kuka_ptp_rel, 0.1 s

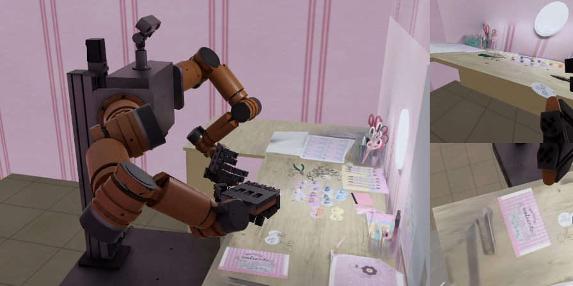R joints 112 -12 32 97 -138 -39 27, 470 -368 126, -17 15 -97, -89 -44 9, 50, tips -96 -74 149, -103 -125 153, -80 -143 150, -37 -90 43, -19 -109 34. L joints -136 -92 -104 -91 -109 -120 114, 407 130 37, 83 3 -56, 48 -57 67, 36, tips -96 77 146, -94 112 147, -70 130 147, -37 91 42, -18 109 34. Torso joints 446. Base. Camera 583 -1639 856, -15 93 -34, 99 16 0

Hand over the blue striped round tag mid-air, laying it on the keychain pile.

R: GRIP(49.6)
L: PTP_REL {A1 2.64, A2 -0.56, A3 0.91, A4 5.29, A5 1.20, A6 -0.70, A7 1.31}
L: GRIP(35.1)
